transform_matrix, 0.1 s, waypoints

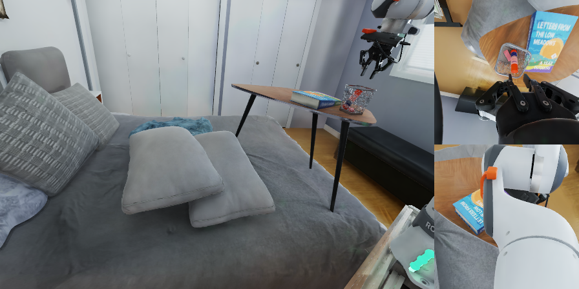R 490 441 175, 12 16 -98, 2 99 17, 36. Camera -651 74 271, 57 69 -45, 79 -60 8
matrix: -0.992 0.020 0.122 0.490 0.040 0.986 0.163 0.441 -0.117 0.166 -0.979 0.175; gripper: 0.036

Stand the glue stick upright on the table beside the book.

matrix: -0.992 0.019 0.123 0.488 0.039 0.986 0.161 0.442 -0.118 0.165 -0.979 0.152
